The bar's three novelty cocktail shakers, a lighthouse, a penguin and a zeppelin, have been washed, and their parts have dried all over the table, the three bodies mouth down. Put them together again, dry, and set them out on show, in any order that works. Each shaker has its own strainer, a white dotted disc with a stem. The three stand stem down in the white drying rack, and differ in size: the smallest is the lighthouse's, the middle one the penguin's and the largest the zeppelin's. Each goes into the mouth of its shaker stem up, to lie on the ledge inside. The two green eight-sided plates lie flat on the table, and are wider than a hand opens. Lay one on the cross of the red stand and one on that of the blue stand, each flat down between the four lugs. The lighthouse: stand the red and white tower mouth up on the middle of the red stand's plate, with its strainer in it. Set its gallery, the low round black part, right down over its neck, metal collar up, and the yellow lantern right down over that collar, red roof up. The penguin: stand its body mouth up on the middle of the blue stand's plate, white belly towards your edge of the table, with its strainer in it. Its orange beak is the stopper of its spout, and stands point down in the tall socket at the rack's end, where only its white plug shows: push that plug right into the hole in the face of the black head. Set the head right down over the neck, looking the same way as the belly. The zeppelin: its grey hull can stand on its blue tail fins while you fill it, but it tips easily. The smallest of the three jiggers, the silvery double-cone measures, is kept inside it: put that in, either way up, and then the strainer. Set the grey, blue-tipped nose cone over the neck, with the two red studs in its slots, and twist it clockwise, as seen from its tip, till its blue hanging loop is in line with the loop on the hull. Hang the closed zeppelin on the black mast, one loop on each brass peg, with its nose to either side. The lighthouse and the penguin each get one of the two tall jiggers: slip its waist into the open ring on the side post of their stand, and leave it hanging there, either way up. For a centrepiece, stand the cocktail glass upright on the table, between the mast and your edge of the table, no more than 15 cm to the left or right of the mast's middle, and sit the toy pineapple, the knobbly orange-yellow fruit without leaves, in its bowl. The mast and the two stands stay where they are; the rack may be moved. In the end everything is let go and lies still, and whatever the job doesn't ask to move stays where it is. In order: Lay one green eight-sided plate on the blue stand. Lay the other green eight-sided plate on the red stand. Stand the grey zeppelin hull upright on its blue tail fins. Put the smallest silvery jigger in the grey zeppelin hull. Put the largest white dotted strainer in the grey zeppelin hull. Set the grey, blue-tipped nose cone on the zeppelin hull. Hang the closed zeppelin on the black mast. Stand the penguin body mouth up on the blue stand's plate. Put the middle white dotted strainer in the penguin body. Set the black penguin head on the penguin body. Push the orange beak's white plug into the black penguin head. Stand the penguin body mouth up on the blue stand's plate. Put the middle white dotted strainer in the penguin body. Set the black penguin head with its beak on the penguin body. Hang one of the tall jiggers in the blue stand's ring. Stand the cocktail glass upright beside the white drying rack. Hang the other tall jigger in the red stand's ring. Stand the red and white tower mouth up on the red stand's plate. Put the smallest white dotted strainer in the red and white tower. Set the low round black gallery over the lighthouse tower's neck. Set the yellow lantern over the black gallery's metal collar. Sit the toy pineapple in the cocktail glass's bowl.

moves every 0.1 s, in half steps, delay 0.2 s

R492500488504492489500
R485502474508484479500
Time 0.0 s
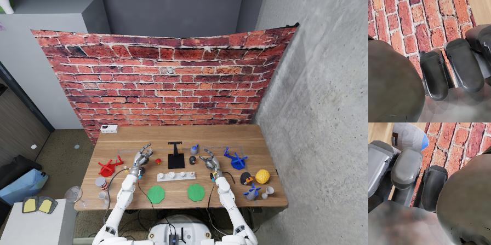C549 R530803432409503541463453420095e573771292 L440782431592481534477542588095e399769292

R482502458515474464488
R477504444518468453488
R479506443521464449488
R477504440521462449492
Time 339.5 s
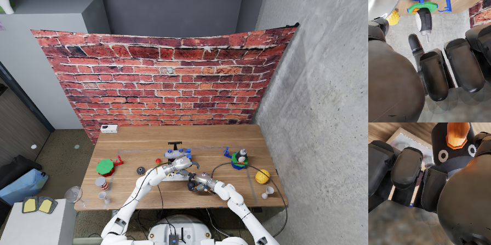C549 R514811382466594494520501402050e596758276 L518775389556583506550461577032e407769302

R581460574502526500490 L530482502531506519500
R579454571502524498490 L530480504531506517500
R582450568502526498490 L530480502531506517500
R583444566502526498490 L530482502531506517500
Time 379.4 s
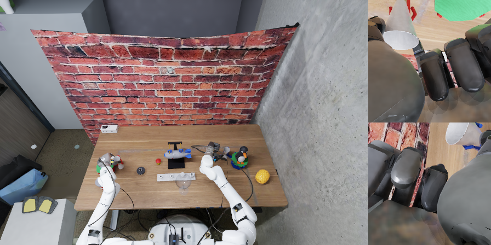C549 R565794437593527526526503403060e574759315 L377792420521594527416503555041e383760287

L497514514
L501514506
L502512502
L500512500
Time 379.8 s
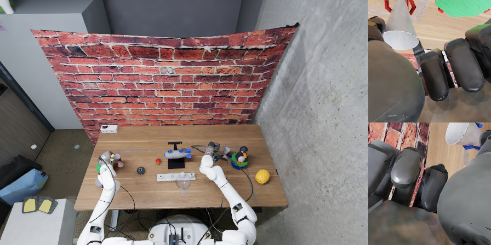C549 R565794437593527526526503403060e574759315 L376794423521594527416503555041e384760290

L500514498
L500516498
L500516500
L500516498
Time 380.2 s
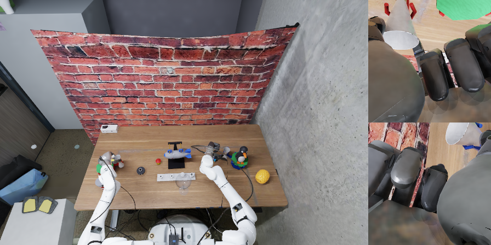C549 R565794437593527526526503403060e574759315 L376796423521594527416503555041e385761290

L500510498498500500529
L500506498498500502529
L500502498498500500522
hold
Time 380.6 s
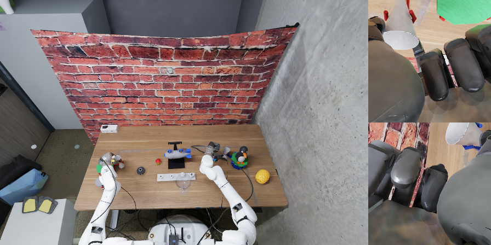C549 R565794437593527526526503403060e574759315 L376798423521594527416503555060e386761290

hold
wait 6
L494498491
L488498479
L477500465
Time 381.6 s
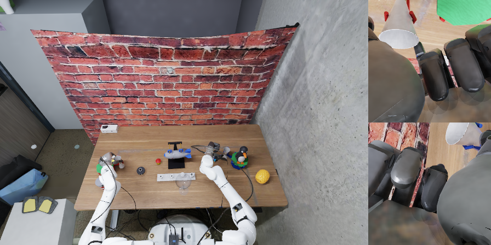C549 R565794437593527526526503403060e574759315 L376798422521594526416504554063e385761288

L470502455
L463502452502502500500
L461500453505506497500
L461498461512510490506
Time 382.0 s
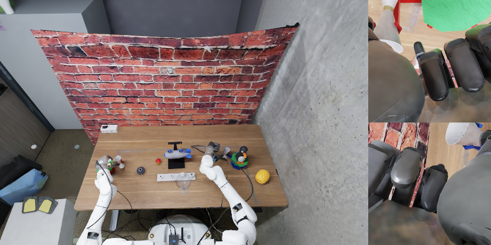C549 R565794437593527526526503403060e574759315 L371798415522594526417504555063e383761280

L461496472517514487506
L461496470520512484506
L462496468522510482500
L463492460526508483505
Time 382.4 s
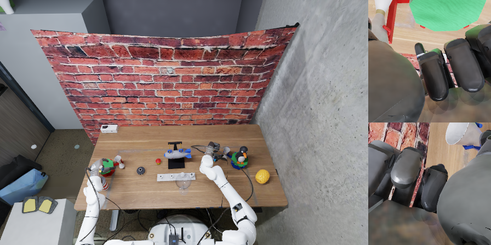C549 R565794437593527526526503403060e574759315 L365796409533588534423504564069e382761268

L462492456528506481500
L465494444529502479500
L462498437529498479500
L462510427527494477500
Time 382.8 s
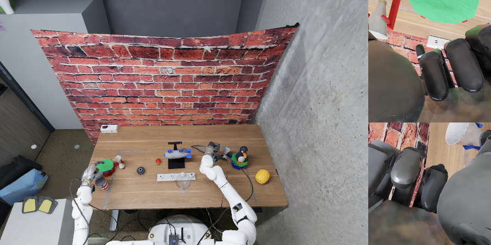C549 R565794437593527526526503403060e574759315 L360793401547574548428500569073e385763259

L461520421526490473500
L463534421524486474500
L465540423521484476500
L476544440516488481500
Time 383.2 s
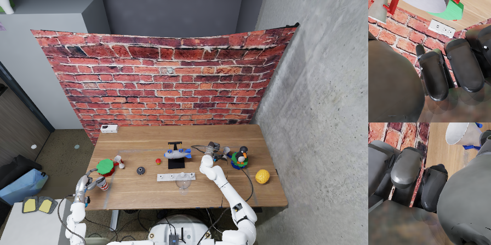C549 R565794437593527526526503403060e574759315 L353795387555553564424499566073e390766251

L484544458511490488500
L497542487505494495500
L507544506
L513542515
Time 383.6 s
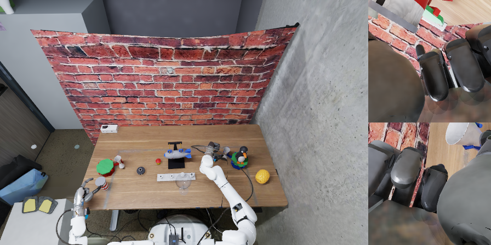C549 R565794437593527526526503403060e574759315 L349803378555543572420501560073e395769251

L513544515
L510536512
L508526510
L505512507
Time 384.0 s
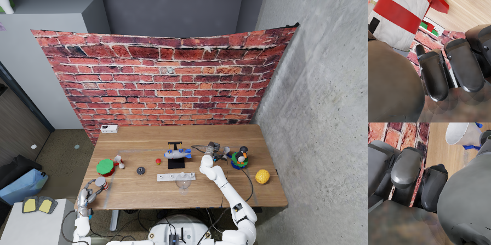C549 R565794437593527526526503403060e574759315 L351811380555543572420501560073e396770256

L504504503
hold
hold
L507516506
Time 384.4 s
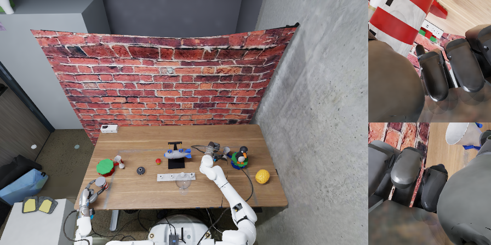C549 R565794437593527526526503403060e574759315 L352812381555542572420501560073e396771259

L512532511
L512534513
L508526512
L502516509
L503510505
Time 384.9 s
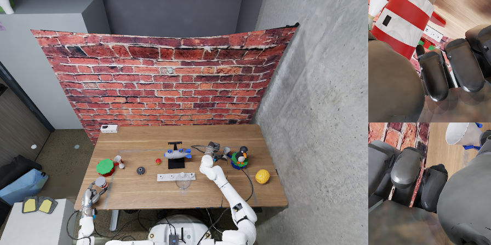C549 R565794437593527526526503403060e574759315 L354818383555542572420501560073e396771263

L502504502500500498460
L502502502500500498460
L502500502500500500460
L502500500500500500460
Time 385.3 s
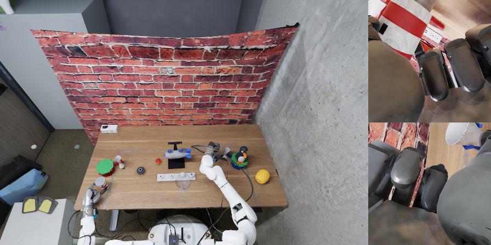C549 R565794437593527526526503403060e574759315 L354820383555542572420502560052e396771266

L502500500500500500460
L502494500
L502486500
L502476500
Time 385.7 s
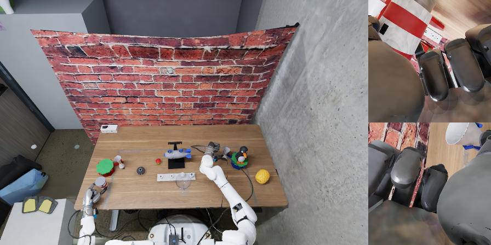C549 R565794437593527526526503403060e574759315 L354819383555542572420502560052e396771265

L500470500
L500468498
L502468498
L502482498
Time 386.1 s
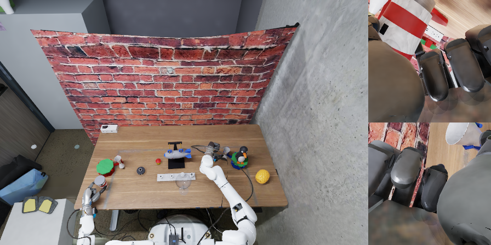C549 R565794437593527526526503403060e574759315 L354814383555542572420502560052e397772261

L500492498
hold
hold
hold
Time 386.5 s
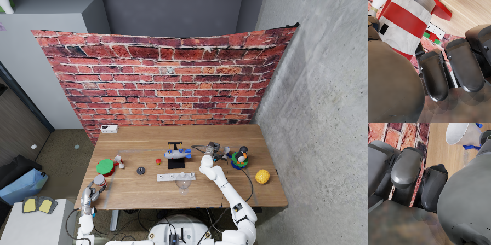C549 R565794437593527526526503403060e574759315 L354812383555542572420502560052e396771258

hold
L505494505492508511490
L512492513483516523490
L509480516471524543490
L509478514462530556490
L504470509459530563490
L498466508458528565490
